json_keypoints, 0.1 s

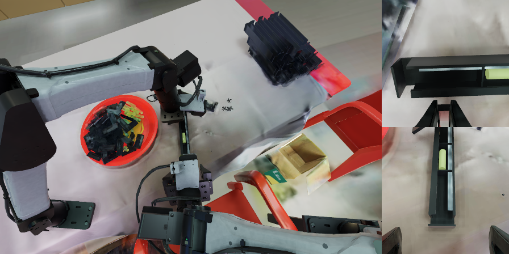R 137 34 57, 75 13 -65, 18 -98 1, 76. L 310 84 42, -1 -6 -100, -99 -14 2, 12. Camera 58 -1 563, 39 6 -92, 6 -100 -4
{"right": {"points": [47.9, 18.1, 135.1, 128.7, 80.7, 56.1, 146.2, -13.4, 57.3]}, "left": {"points": [311.2, 90.7, 162.0, 294.1, 81.4, 42.5, 325.4, 85.9, 41.9]}}

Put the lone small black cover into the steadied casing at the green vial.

{"right": {"points": [47.9, 18.1, 135.2, 128.7, 81.0, 56.2, 146.2, -13.6, 57.4]}, "left": {"points": [312.6, 87.2, 177.0, 303.2, 75.9, 57.5, 322.2, 82.3, 57.1]}}
